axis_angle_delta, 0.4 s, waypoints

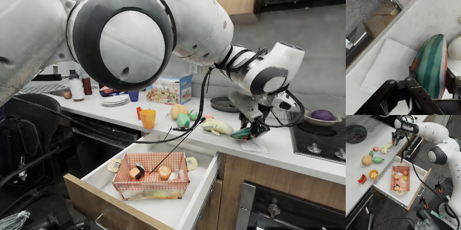R 797 -98 238, 17 29 -94, 41 85 34, 43. Camera 169 -334 556, 64 67 -36, 72 -69 -1

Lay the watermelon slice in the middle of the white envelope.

position: 0.8 -0.6 -0.8; rotation: -0.50 -0.82 -0.28 1.8; gripper: 0.3
